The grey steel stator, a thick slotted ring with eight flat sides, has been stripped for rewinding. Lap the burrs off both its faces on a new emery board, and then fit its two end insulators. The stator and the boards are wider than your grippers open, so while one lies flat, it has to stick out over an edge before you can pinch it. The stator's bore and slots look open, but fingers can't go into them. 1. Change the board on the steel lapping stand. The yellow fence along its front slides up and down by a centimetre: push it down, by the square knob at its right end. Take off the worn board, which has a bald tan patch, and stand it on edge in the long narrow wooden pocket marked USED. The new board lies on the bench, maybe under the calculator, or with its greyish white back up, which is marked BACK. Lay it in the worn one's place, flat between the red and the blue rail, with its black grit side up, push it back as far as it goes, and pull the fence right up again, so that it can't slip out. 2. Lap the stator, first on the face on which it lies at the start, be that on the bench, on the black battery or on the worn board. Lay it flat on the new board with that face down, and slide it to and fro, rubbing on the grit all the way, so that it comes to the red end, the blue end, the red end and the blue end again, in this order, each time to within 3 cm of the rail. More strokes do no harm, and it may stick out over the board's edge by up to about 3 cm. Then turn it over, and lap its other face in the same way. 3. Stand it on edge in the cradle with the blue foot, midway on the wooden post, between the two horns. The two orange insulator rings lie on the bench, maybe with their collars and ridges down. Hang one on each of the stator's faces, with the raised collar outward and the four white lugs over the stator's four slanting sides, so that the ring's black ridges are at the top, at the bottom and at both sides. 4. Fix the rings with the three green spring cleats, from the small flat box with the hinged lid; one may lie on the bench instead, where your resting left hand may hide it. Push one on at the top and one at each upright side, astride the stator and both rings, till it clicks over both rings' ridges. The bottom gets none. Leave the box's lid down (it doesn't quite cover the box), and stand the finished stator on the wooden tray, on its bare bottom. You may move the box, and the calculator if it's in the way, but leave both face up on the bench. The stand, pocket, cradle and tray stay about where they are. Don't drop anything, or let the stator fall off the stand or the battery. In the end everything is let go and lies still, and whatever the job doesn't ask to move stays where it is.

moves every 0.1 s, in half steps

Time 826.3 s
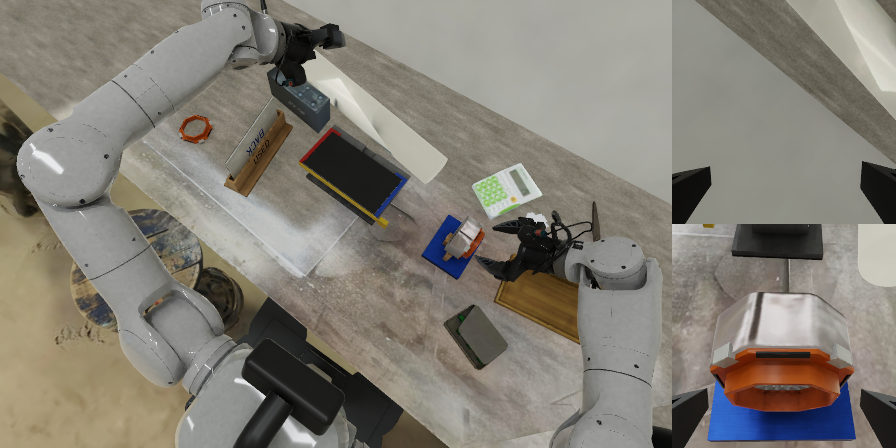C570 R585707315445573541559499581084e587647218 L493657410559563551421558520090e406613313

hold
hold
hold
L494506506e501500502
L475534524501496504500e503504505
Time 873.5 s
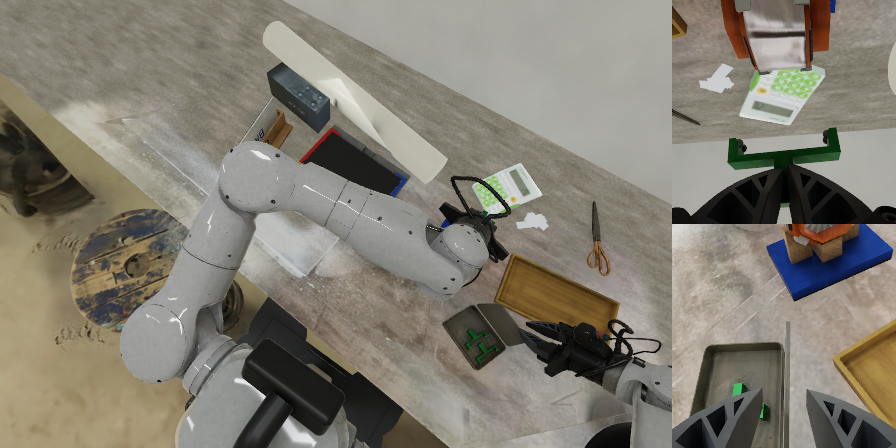C570 R601711267447569550581522555025e583629189 L575683323551567554428500569010e468628317

L499532498
L501534497
L501534497e505500497
L499534496e505498497
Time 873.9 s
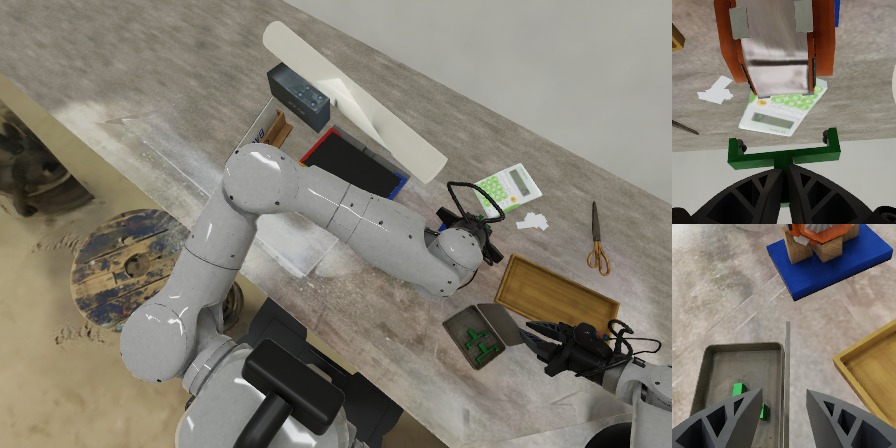C570 R601711267447569550581522555025e583629189 L575689322551567554428500569010e469629317

L499528498
L501518497
L501520497
L502522496
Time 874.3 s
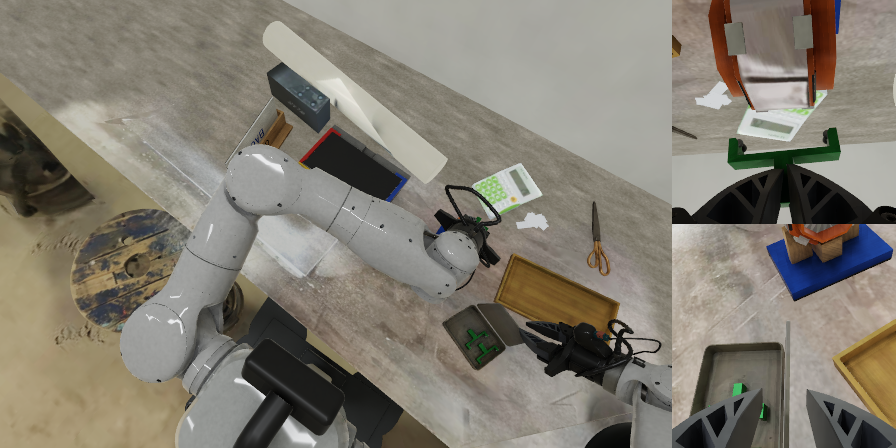C570 R601711267447569550581522555025e583629189 L575692323551567554428500569010e470630317

L501524497
L502522496501502502491
L503520498502502503491
L503520498
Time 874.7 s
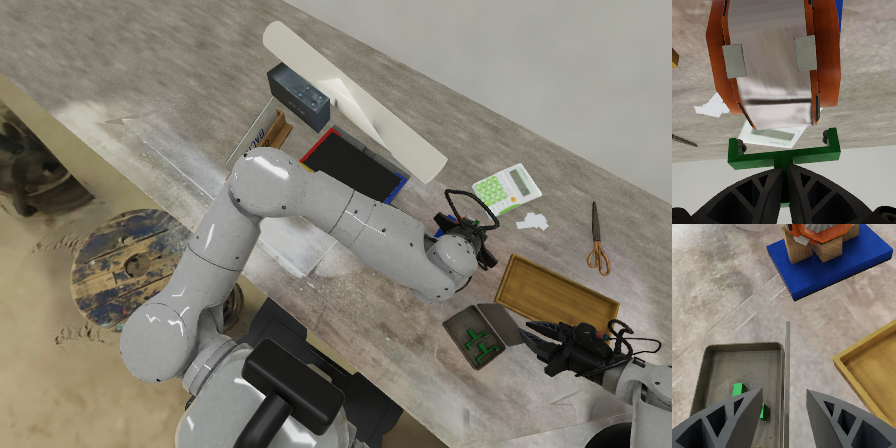C570 R601711267447569550581522555025e583629189 L575695322551567554428498570010e471631316

L503514501
L502514499501500502491
L502514499e509496492
L502514499499498503491
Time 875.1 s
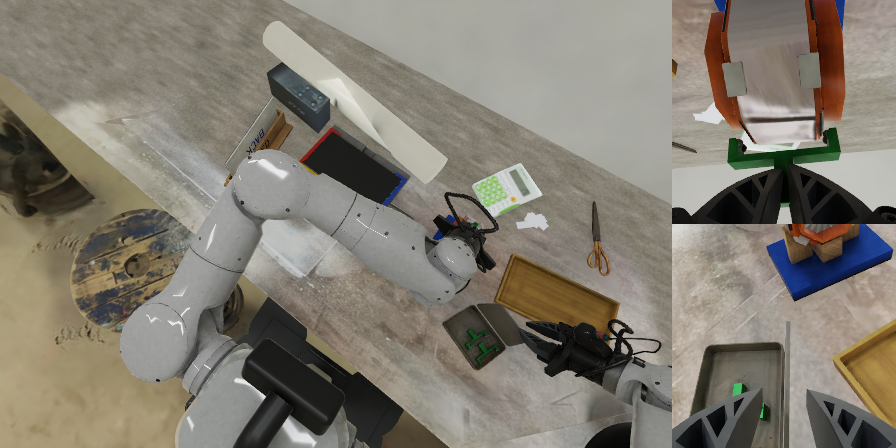C570 R601711267447569550581522555025e583629189 L575698322550567554428497570010e472631316

L502508503
L502508503
L501510502
L500512500
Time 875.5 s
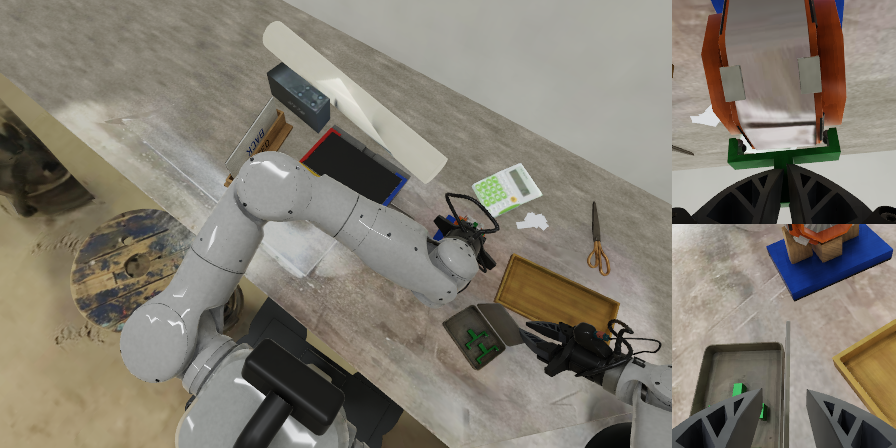C570 R601711267447569550581522555025e583629189 L575699322549568555428496569010e473631315

L500510500
L500510500
L502512499
L502514499
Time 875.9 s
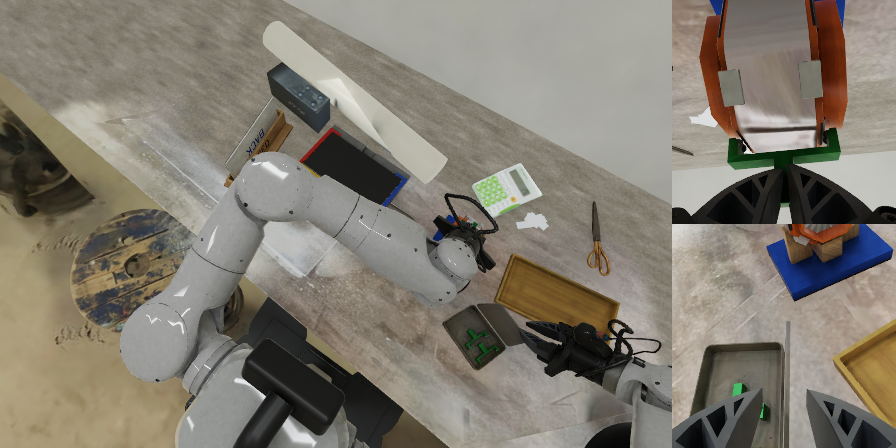C570 R601711267447569550581522555025e583629189 L575700322549567555428496569010e473631315

L499512498
L499514498
L499516498
L499518498
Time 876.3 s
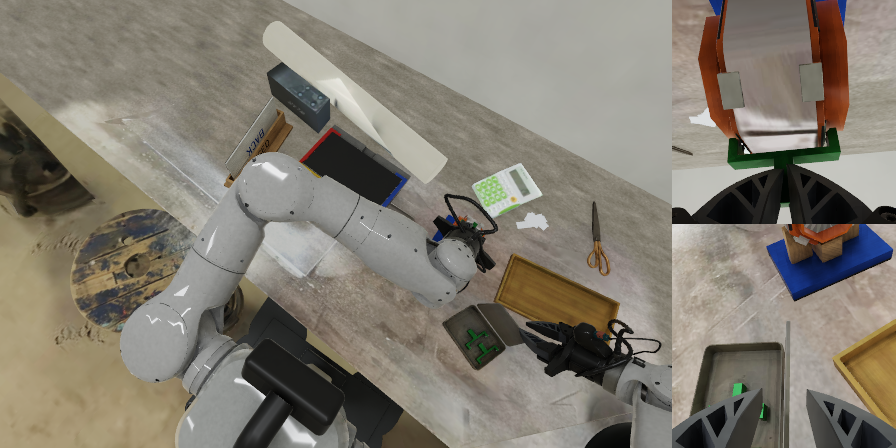C570 R601711267447569550581522555025e583629189 L575701323550567555428496569010e473632315

L498516497
L499510498
L499510498
L499510498
L499510498
L499510498
L499510498
L499508498
L499508498
L499512498
L499514498
L499512498
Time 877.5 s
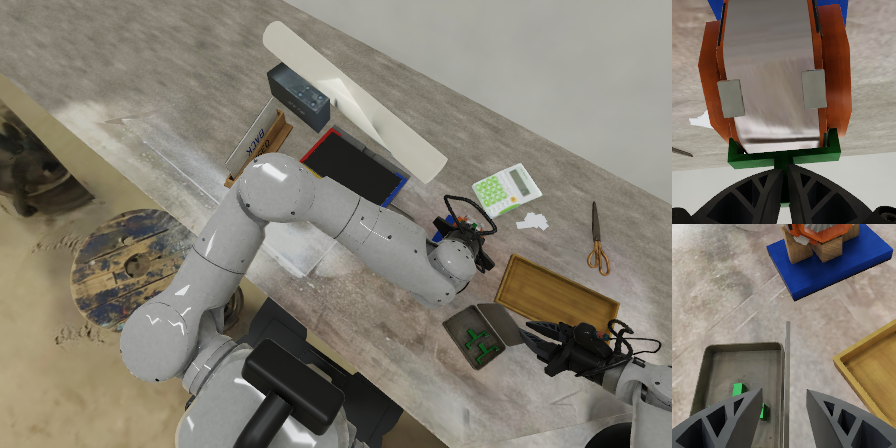C570 R601711267447569550581522555025e583629189 L576701323550567555428497569010e473632315

L498512497
L498512497
L498512497
L498512497
L498512497
L498512497
L498512497
L498510497499502503517
L498508497499502503517
L499504498499500503514
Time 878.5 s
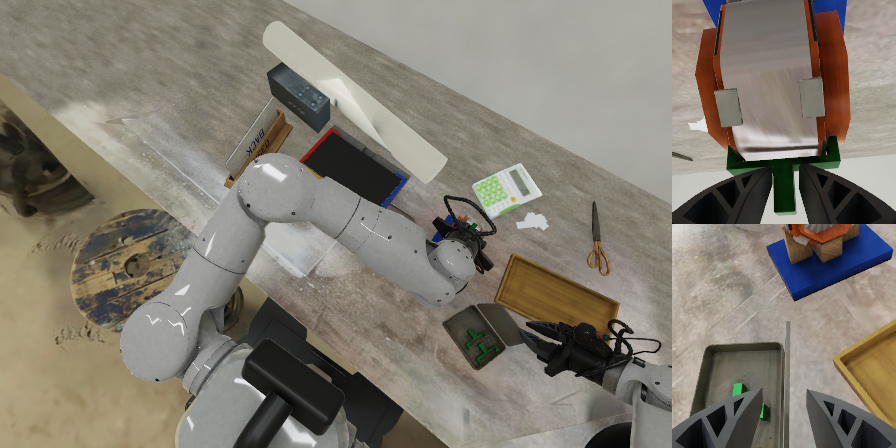C570 R601711267447569550581522555025e583629189 L575702322549567555428496569025e473632315

L499496498
L496468493
L490444488
L491426487
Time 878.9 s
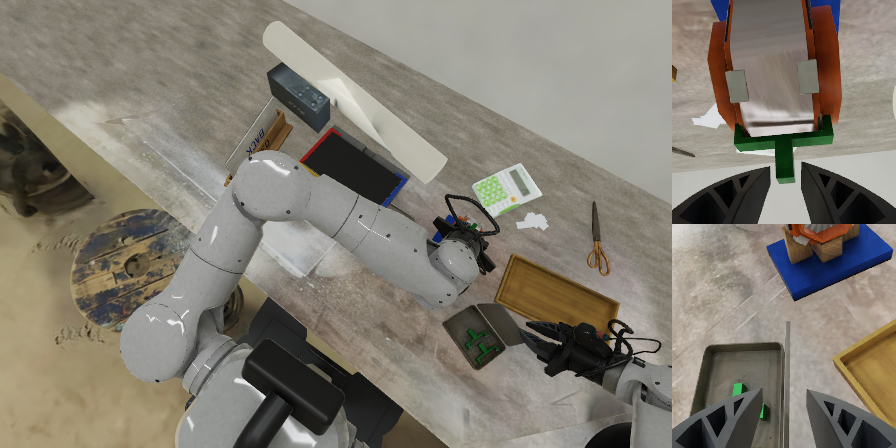C570 R601711267447569550581522555025e583629189 L574696320548568555428495569027e472629315

L491426489
L497452495
L500480500
hold
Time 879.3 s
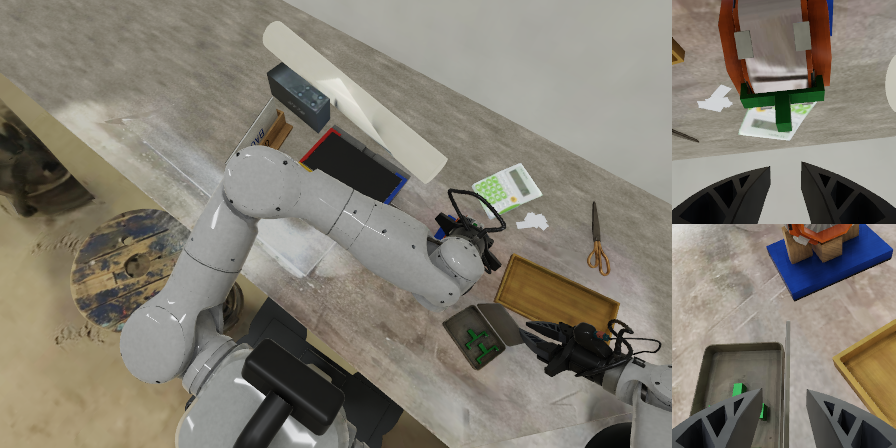C570 R601711267447569550581522555025e583629189 L573689319549568555428496569027e469626315

hold
L493496507e492498506
L476490525e473494513
L454480550503500501500e446488526
L431472570e421484533
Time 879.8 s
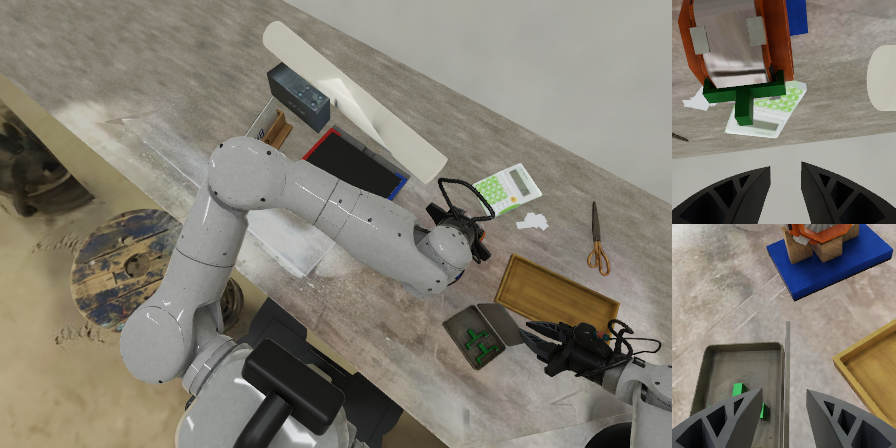C570 R601711267447569550581522555025e583629189 L566686326549568555429494570027e462624318

L410470578503496501500e399484536
L394468579e382488532
L388472569e371494525
L384474557e365502517
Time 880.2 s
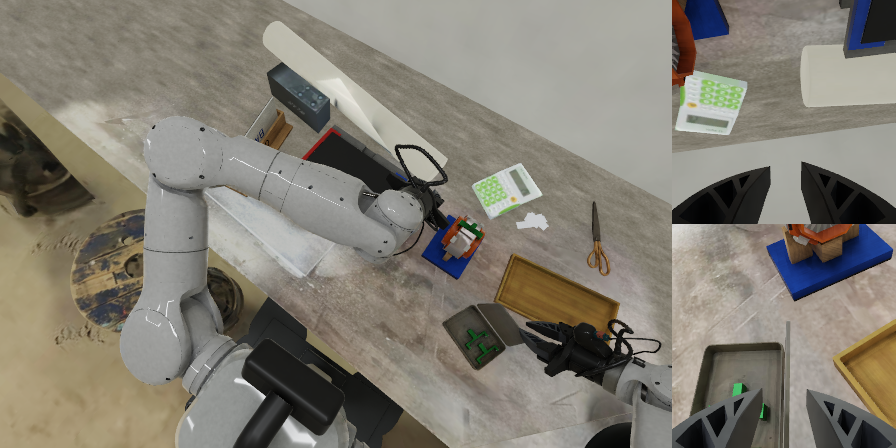C570 R601711267447569550581522555025e583629189 L545681340547567557428493569027e440623324

L389480542e368508508
L399484528498500497500e379514498
L416490515e397518493
L438492507498500497500e422516491
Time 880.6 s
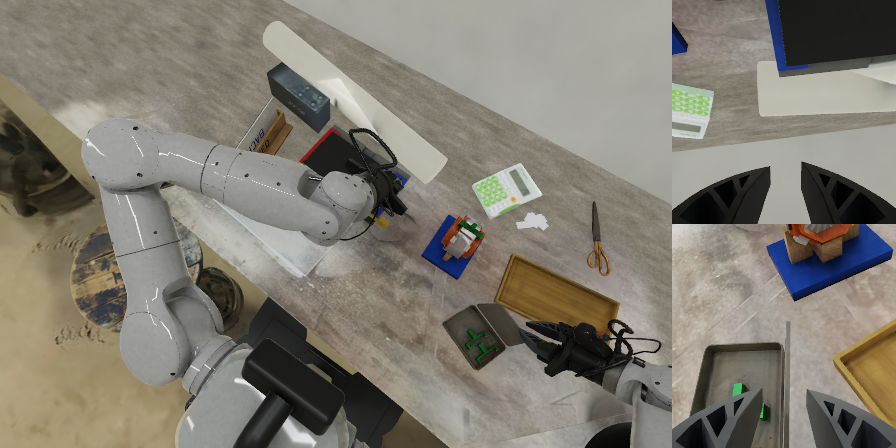C570 R601711267447569550581522555025e583629189 L528679344548568556428494569027e419625324

L463496503e452510493
L485498503e478504495
hold
hold
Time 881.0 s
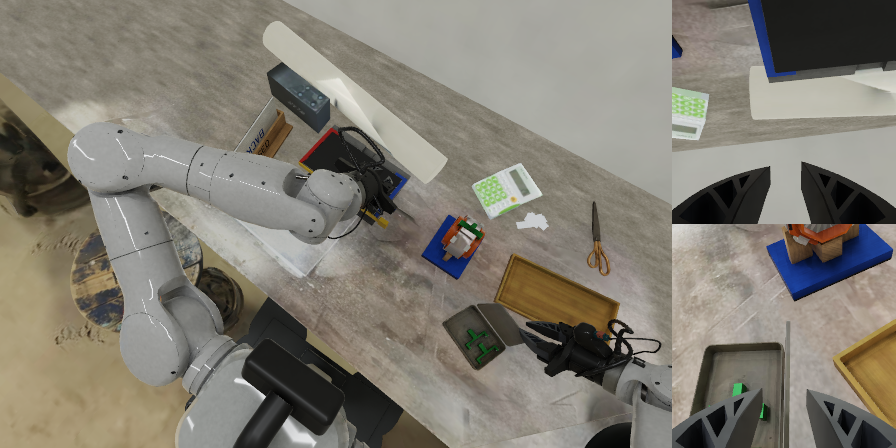C570 R601711267447569550581522555025e583628189 L523678344548568556428495569027e414626323

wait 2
R499500503499498498500e499498503
R496500505499494491500e498492504
R492498510499488484500e493484504
R487492516499480477500e492478506
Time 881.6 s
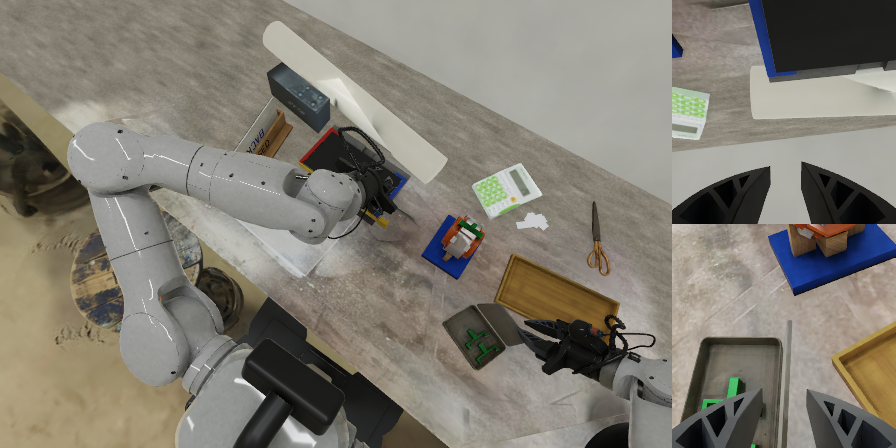C570 R600711268450574546579516559025e582626190 L523678344549568555428495569027e414626323

R484488523501472468500e488472508
R483480528504466462500e484464508
R482476531505462456500e481460508
R480470535506458451500e476456507
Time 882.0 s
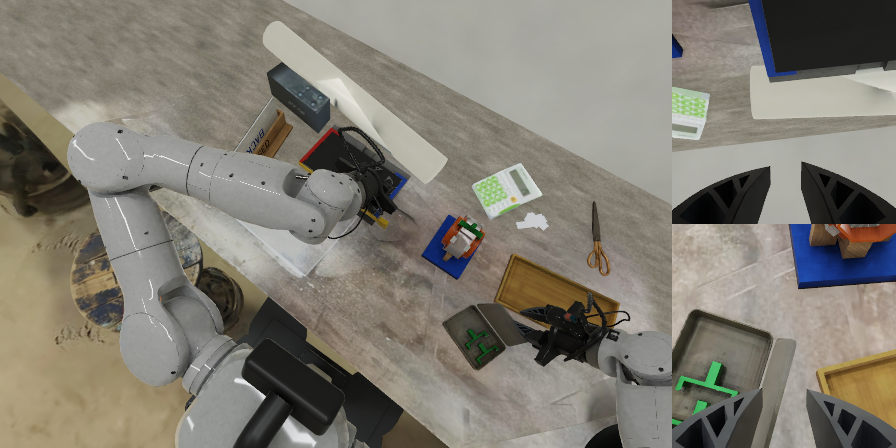C570 R598708273464586537563494577025e579620191 L523678344549568555428495569027e414626323

R478462539508452447500e472452504
R475452545511446445500e469452504
R471446548513444443500e463450503
R464442548513442443500e458450499
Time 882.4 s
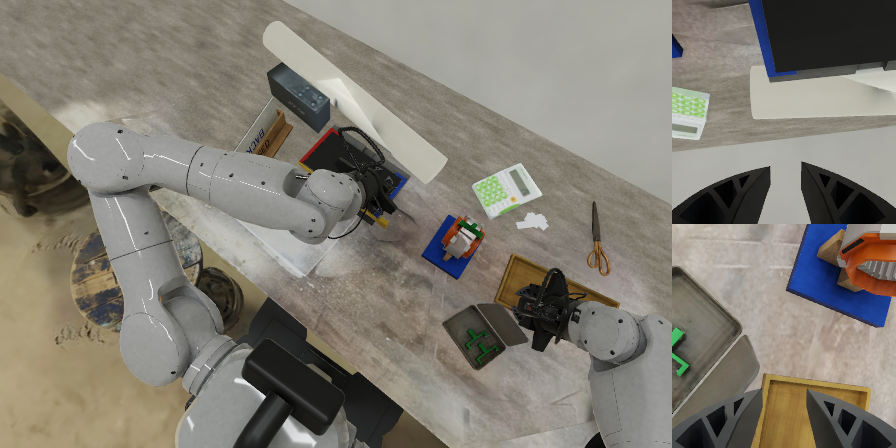C570 R594699282488593535522468592025e572610191 L523678344549568555428495569027e414626323

R453440545512438442500e456452495
R445440544513436443500e452454493
R436442537511436447500e451456491
R431450529509438451500e450460490
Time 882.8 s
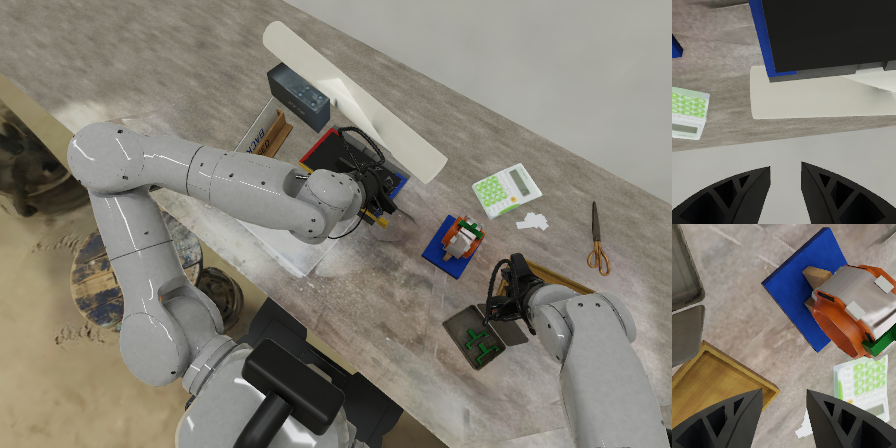C570 R584687291508590543466462586025e563601190 L523678344549568555428495569027e414626323

R425458521506440455500e450464490
R427470510501444458500e452468489
R430478503499448462500e455472489
R436486497498454468500e459476489
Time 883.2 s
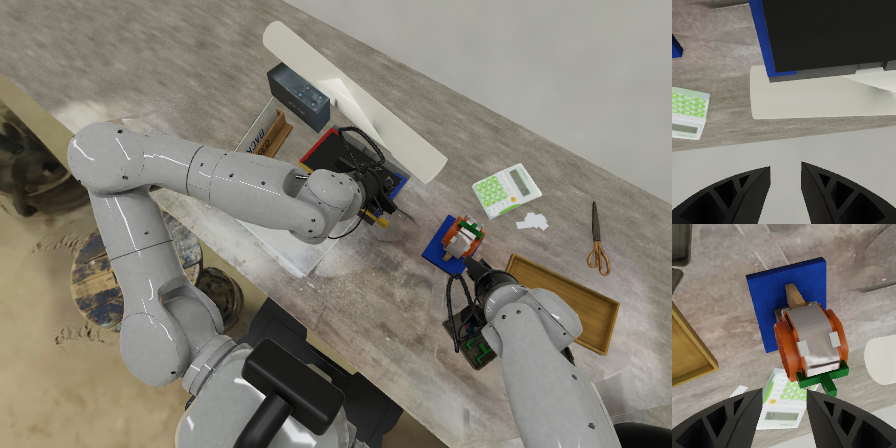C570 R570681293515586549426477563025e554595188 L523678344549568555428495569027e414626323

R444492491497460473500e463482488
R456498491497468478500e470486491
R468500492496476483500e477490494
R481502493496486491500e486494497
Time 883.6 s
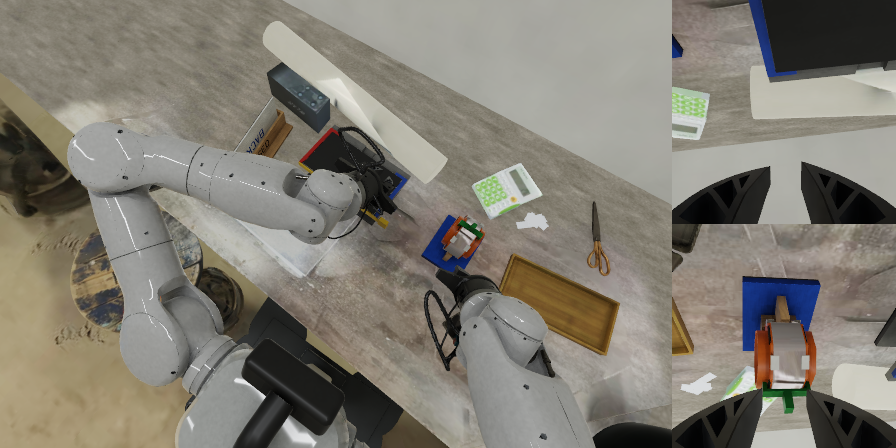C570 R562680292517584551412489547025e549592186 L523678344549568555428495569027e414626323

R492500496499496496500e494498499
R496500498
hold
hold
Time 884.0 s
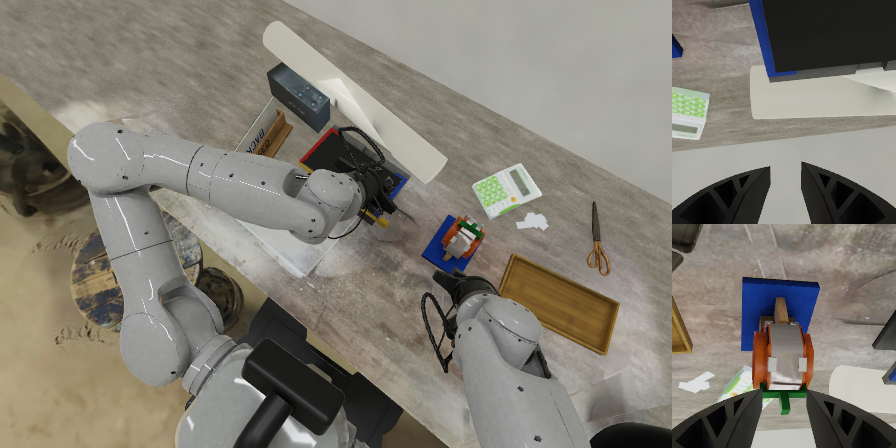C570 R561680292517584551412490546025e548592186 L523678344549568555428495569027e414626323

hold
R501502502e501500502
R507504503501496497500e505502504
R513508506499492496500e508502504
R517512508499490496500e513504508
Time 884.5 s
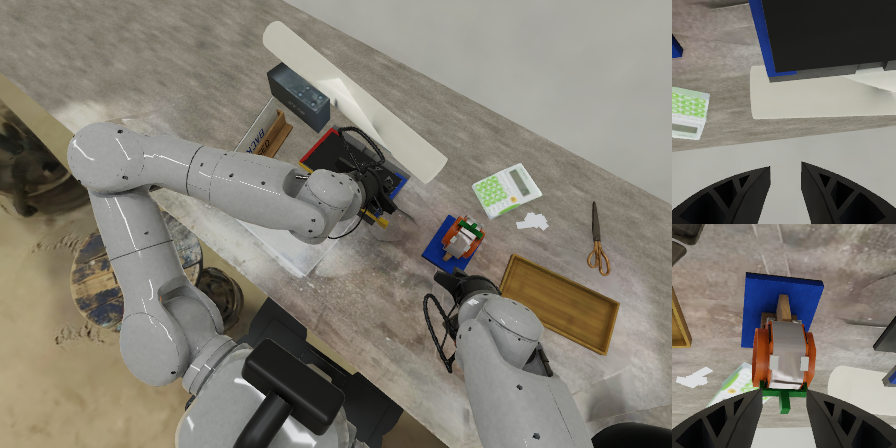C570 R563681292517584552410493542025e549593187 L523678344549568555428495569027e414626323

R523514509500488493500e514506510
R525520510501484490500e518506512
R527526508499482491500e520508513
R528532506496480491500e523510516
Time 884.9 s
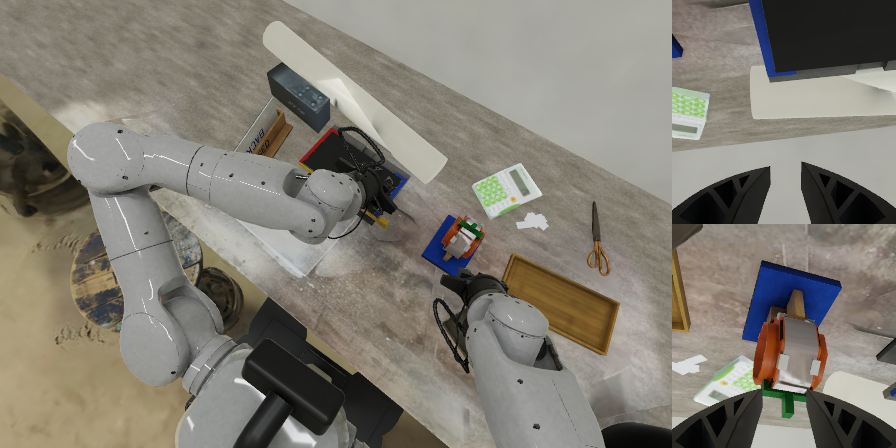C570 R567685294517583554405500530025e553594189 L523678344549568555428495569027e414626323

R528536503495478489500e524512515
R527544497495474489500e525512517
R525550491492472488500e525514517
R523556485488472489500e527516518
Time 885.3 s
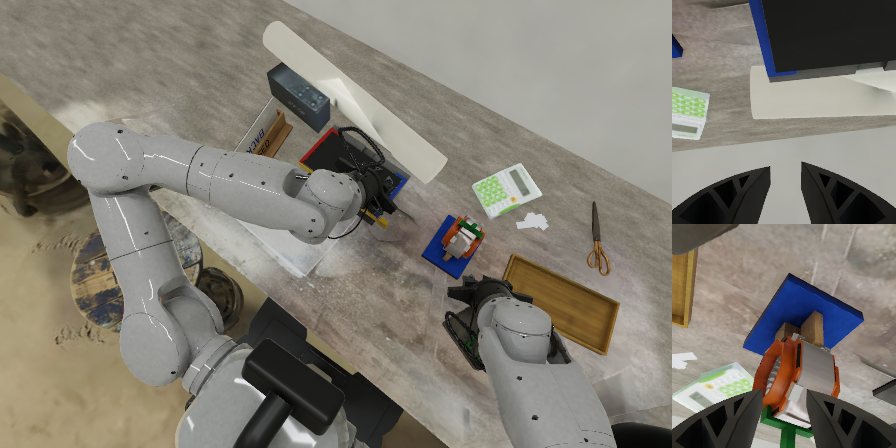C570 R572694294514584553401511509025e558596193 L523678344549568555428495569027e414626323

R520560480486470490500e527516518
R519564471485470491500e525518517
R519568463483470492500e524518515
R517568457481470493500e524518515
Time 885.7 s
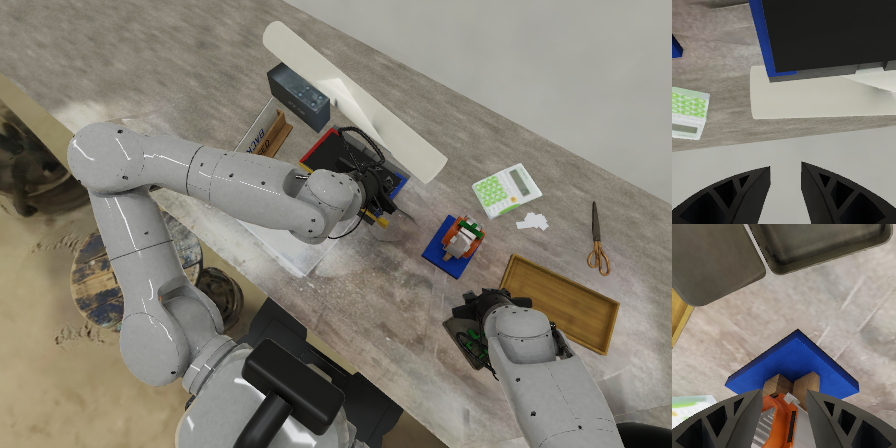C570 R575706289509588547402517487025e562599196 L523678344549568555428495569027e414626323

R516568451481472493500e523518513
R514566448480472494500e522518512
R513562443479474497500e519516511
R513556443481476496500e517516508
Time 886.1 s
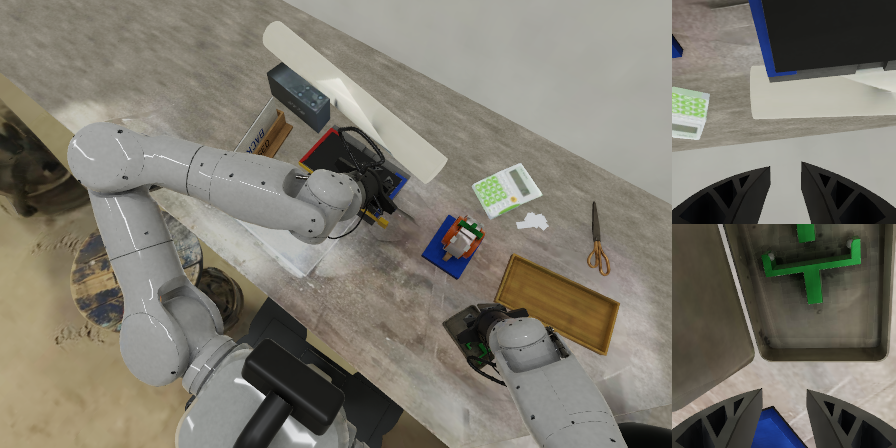C570 R578720277504594533410518461025e567603199 L523678344549568555428495569027e414626323

R512550446482480495500e514514507
R509542451484482498500e513512508
R507534460487486499500e511510505
R509524470490490499500e509508503
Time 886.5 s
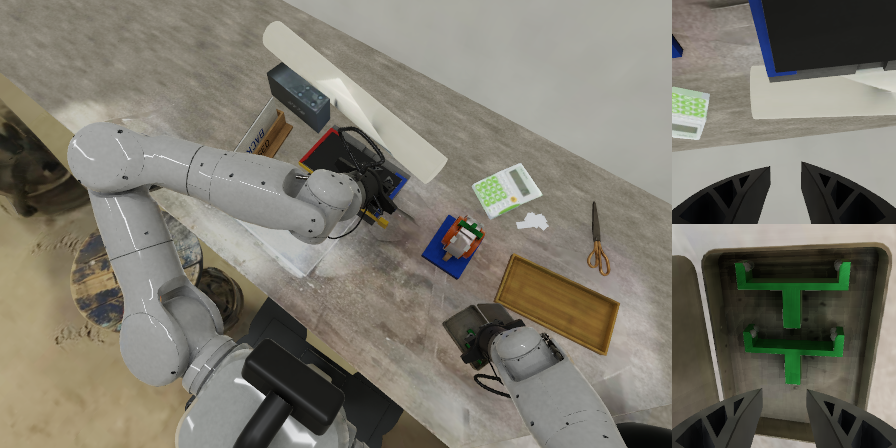C570 R579728268502597524416515448025e569605200 L523678344549568555428495569027e414626323

R504514481493494500500e507506503
R504506492e503502501
R502504496
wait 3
R502518503e509510511
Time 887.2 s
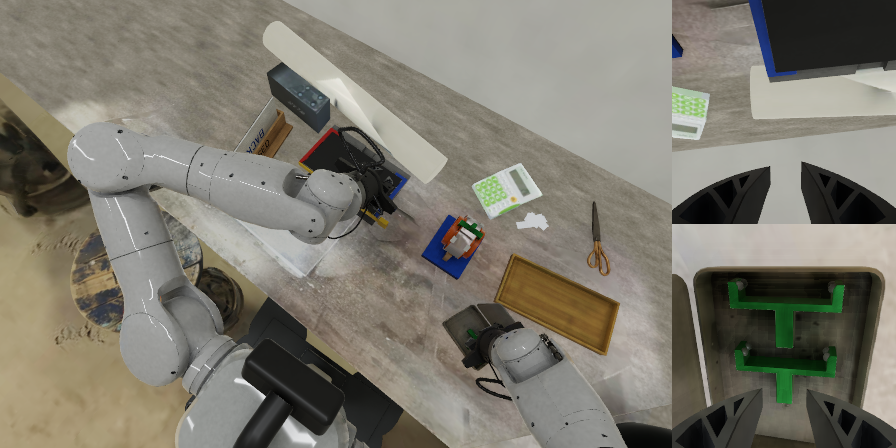C570 R580730266502598522417514446025e570606201 L523678344549568555428495569027e414626323

R503548508e526528528
R498554508e528534532
R498532504e515520516
R501508504
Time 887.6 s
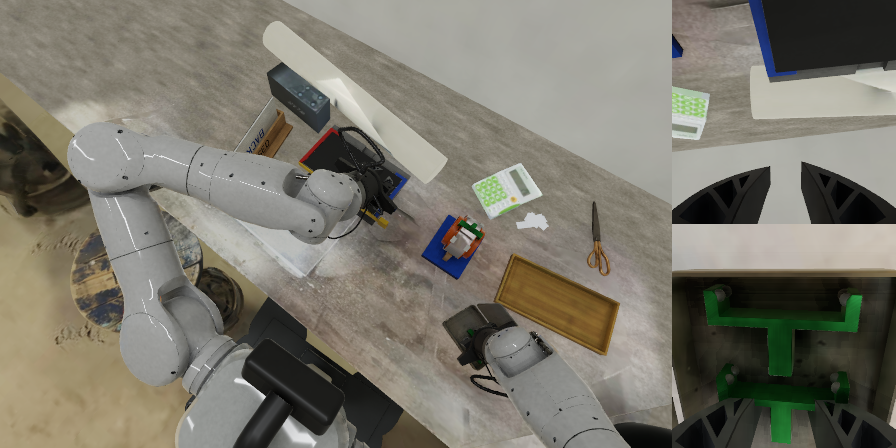C570 R580737267502598522417514446025e573610205 L523678344549568555428495569027e414626323

hold
hold
hold
R500500500500500500475
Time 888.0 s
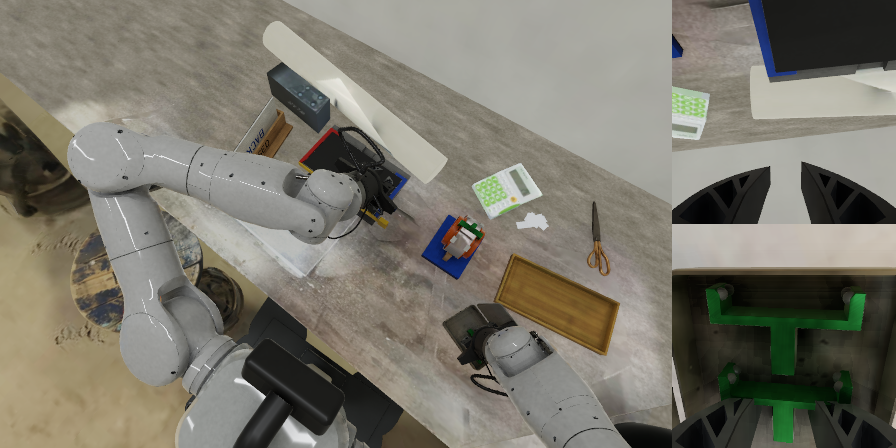C570 R580737267502598522417514446019e574611205 L523678344549568555428495569027e414626323

R500500500500500500475
R500498500500502500487
R500498500500502500490
R500500500500500500490
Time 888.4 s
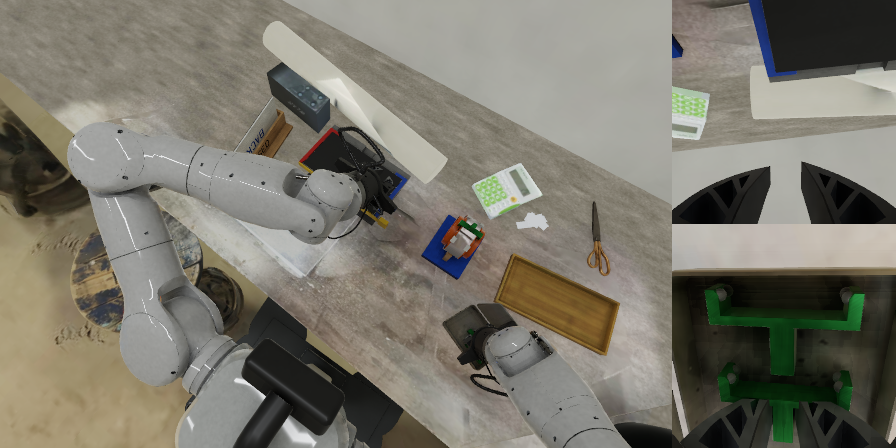C570 R580737267502598522416514447011e573610204 L523678344549568555428495569027e414626323

R500500500500500500490
hold
R499460498
R499422496
R502402499
R501404497
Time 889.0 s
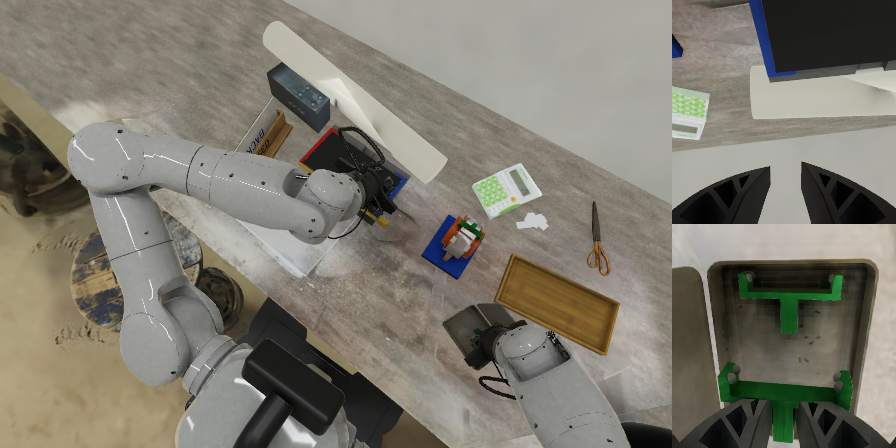C570 R580723267501598522416513447011e567604198 L523678344549568555428495569027e414626323

R502442499
R502482499
R498500497
hold
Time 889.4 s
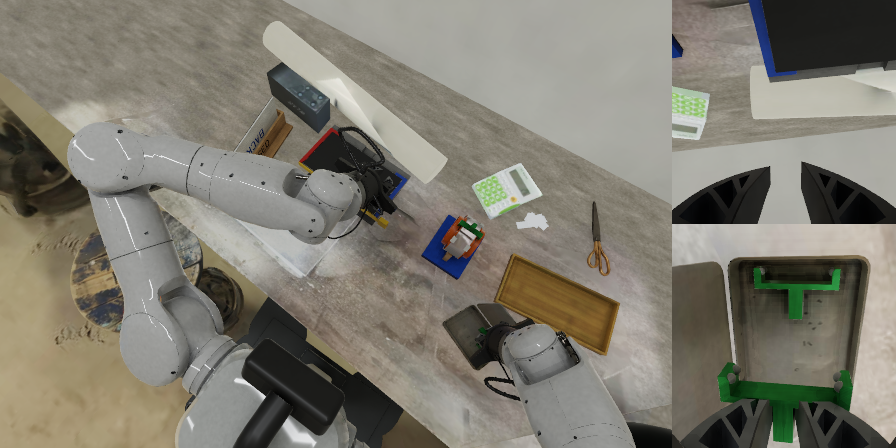C570 R580718267502598522416514447011e564601195 L523678344549568555428495569027e414626323

R496498505500496500490e499500503
R488496525504484502490e505502511
R476492554509468503490e511508524
R460488574511454505490e517512537
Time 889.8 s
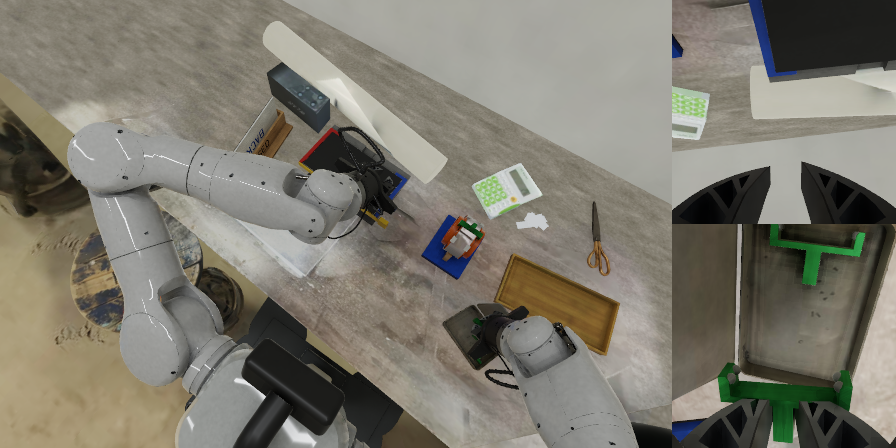C570 R576717274496596526426514434011e566602199 L523678344549568555428495569027e414626323

R442484586512442507490e521518546
R428482591511432509490e525524556
R416482584511422509490e526532562
R416484572510416508490e527540563
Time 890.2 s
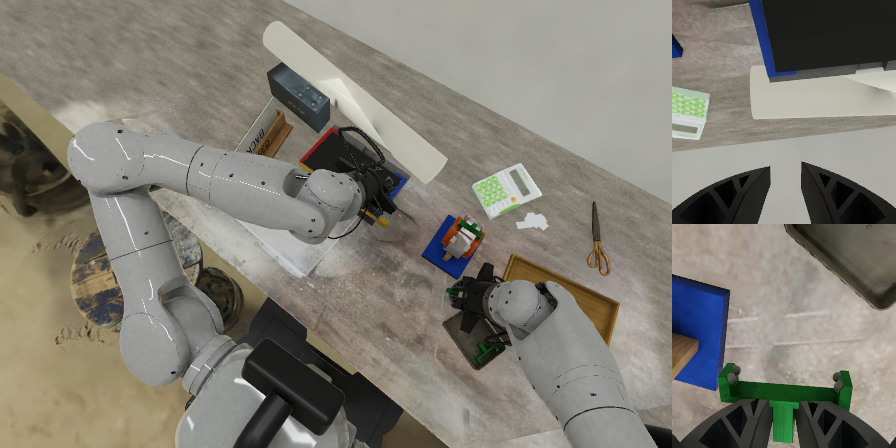C570 R560714290475593525468517407011e571608210 L523678344549568555428495569027e414626323

R422488556506412506490e527548563
R438490544506412501490e527554563
R457492536506416498490e524558558
R478498529506420494490e522562555
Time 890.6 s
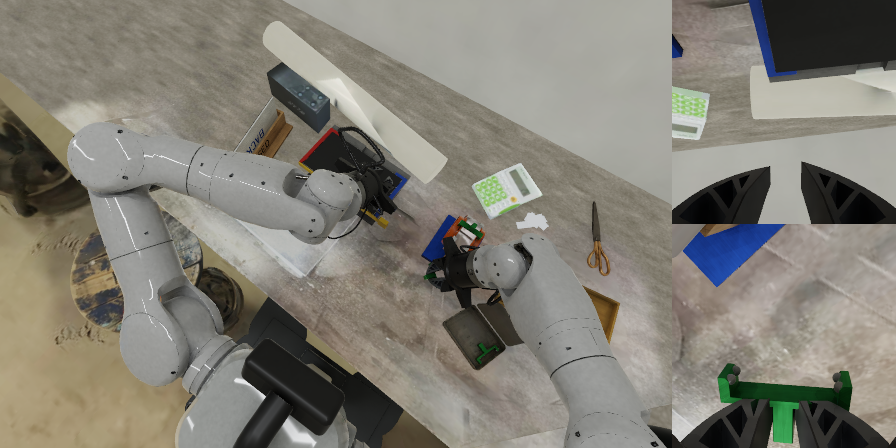C570 R550713297464593508531519407011e576619221 L523678344549568555428495569027e414626323

R503502527506428491490e518562548
R520506527505438489490e514562543
R534508526506448487490e511558536
R538510525506458487490e509552528
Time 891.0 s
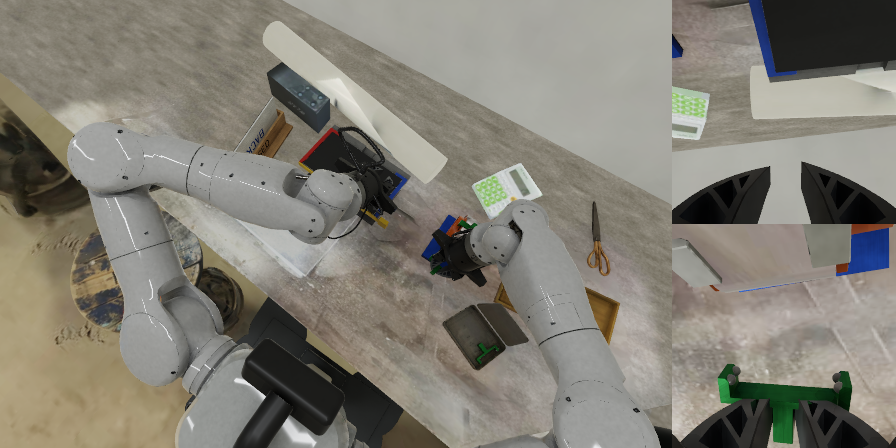C570 R554714301471596496567517428011e579630229 L523678344549568555428495569027e414626323

R539510522505468489490e507544522
R531508518503478491490e504532517
R519504511501488494490e501518509
R503500505e501508504
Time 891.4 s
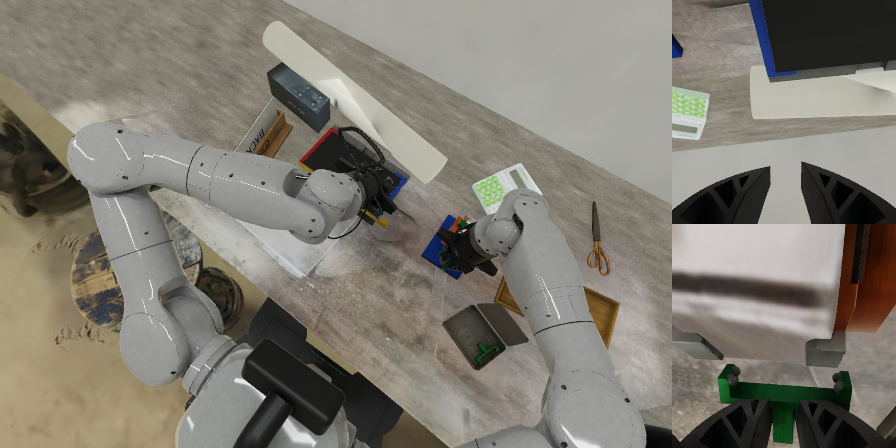C570 R561716304479597494579514441011e580637232 L523678344549568555428495569027e414626323

hold
hold
hold
hold
R502500506
